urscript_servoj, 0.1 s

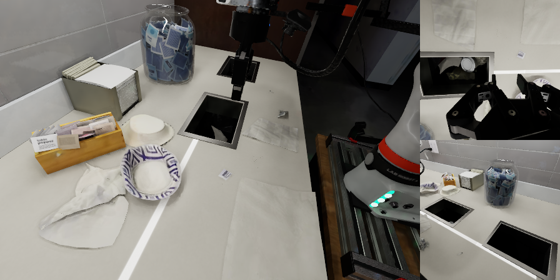R joints 7 -16 0 -141 9 124 -5, 433 72 175, -4 12 -99, -9 99 13, 45. Camera 368 510 402, 19 -73 -66, -94 -34 10
servoj([0.1166, -0.2791, -0.0068, -2.4534, 0.1493, 2.1662, -0.0821])
rq_move(124)

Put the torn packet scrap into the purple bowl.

servoj([0.1531, -0.2398, 0.1312, -2.5367, 0.0835, 2.3242, 0.1803])
rq_move(127)
